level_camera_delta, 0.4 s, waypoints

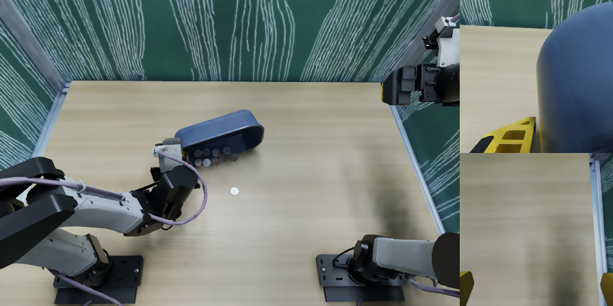R 362 399 362, 1 86 52, 100 0 -2, 94. L -136 639 364, -4 32 95, 100 -4 5, 5. Camera 723, 0 87 50, 100 -1 0

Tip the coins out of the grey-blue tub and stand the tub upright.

R500500500 L445481560512480515495
